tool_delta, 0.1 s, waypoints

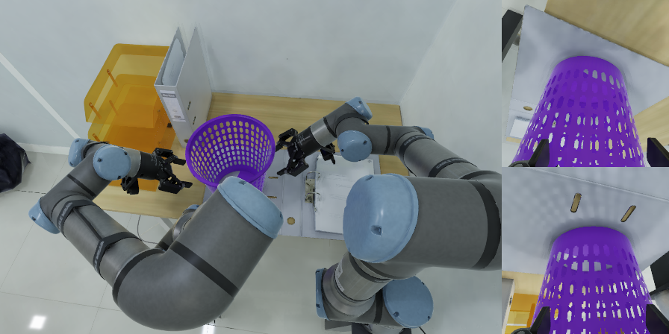R 33 844 499, -75 65 -14, 18 -1 -98, 87. L -240 810 447, 69 71 18, -32 7 94, 87. Camera 992, -5 87 50, 100 5 0

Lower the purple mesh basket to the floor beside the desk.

R498499496500501500499 L495500481497504493501
